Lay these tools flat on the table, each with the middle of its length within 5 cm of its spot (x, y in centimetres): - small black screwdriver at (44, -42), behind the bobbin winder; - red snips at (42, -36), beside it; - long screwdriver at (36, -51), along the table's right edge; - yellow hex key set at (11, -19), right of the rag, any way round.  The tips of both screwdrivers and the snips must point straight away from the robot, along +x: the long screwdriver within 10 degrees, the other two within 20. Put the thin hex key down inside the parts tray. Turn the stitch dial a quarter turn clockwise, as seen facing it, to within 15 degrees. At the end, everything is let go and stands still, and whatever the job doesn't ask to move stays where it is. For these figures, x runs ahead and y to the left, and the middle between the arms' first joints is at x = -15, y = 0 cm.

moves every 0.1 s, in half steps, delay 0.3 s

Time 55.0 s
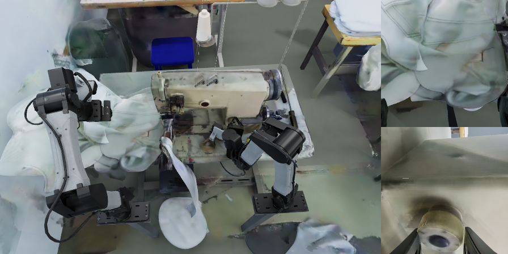C560 R546727390516525596510403524038 L414666363499589546600499503098

R494506511512516576490
R494506511519526616490
R495506509523532644490
R495504509525536661490
R495502509526540667490
R497502508527542671490
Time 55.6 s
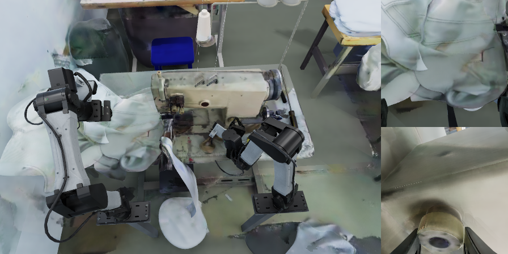C560 R546727391515525596547413515038 L414666363499589546600499503098

R497500508526540665490
R499498508525540659490
R501498508520532618490
R501498506514524579490
R503498506508516545490
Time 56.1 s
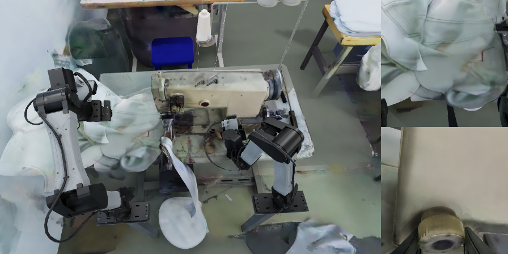C560 R545727391513526596597476493038 L414666363499589546600499503098

R503498505506512527490
R503498505506510519490
R503498505504510513490
R503498505503508508490
R503498505503506505490
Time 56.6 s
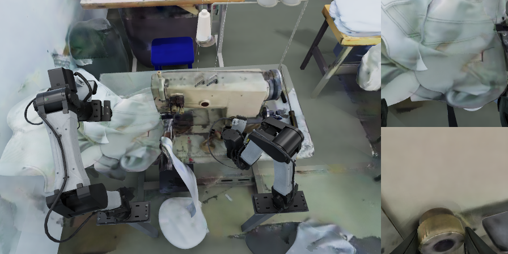C560 R545728391512526596598515484038 L414666363499589546600499503098

R503498505502506502490
R505498505
R503498505
R503498505
R503498505
